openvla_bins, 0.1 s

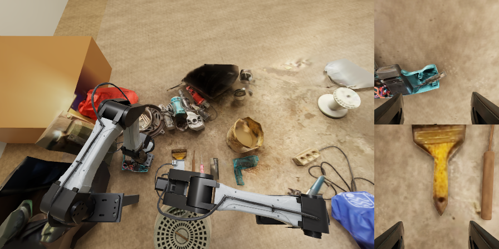R -48 272 887, -5 -3 100, 100 -1 5, 59. L -235 206 929, 0 38 92, 96 25 -10, 59. Camera 1059, 0 -37 -93

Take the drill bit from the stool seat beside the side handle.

130 136 110 124 128 114 156 128 128 128 128 128 128 157
